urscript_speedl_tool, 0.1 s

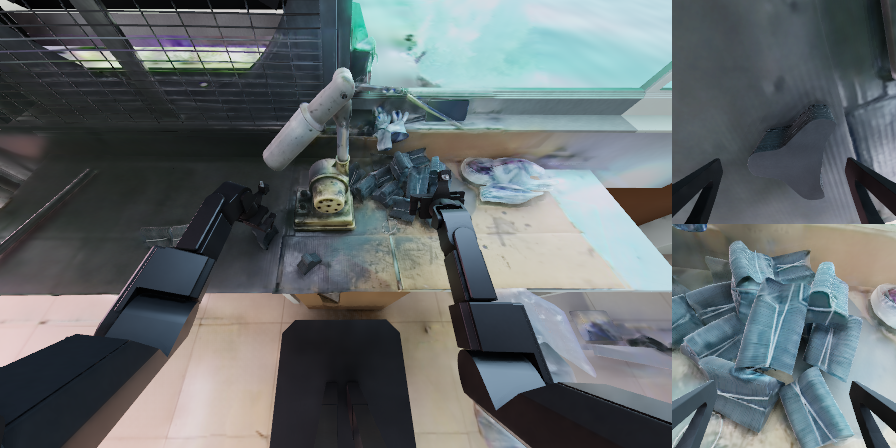R 298 510 391, 10 53 84, 99 -14 -3, 99. L -261 588 332, 1 100 4, 93 1 -37, 92. Base. Camera 655, 0 87 49, 100 0 0

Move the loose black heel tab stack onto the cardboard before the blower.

speedl(in_tool([0.000, 0.000, 0.000, 0.00, 0.00, 0.00]), a=5) # right
rq_move(2) # right
speedl(in_tool([-0.035, -0.012, 0.054, 0.00, -0.13, -0.05]), a=5) # left
rq_move(21) # left
set_base([0.000, 0.000, 0.00])
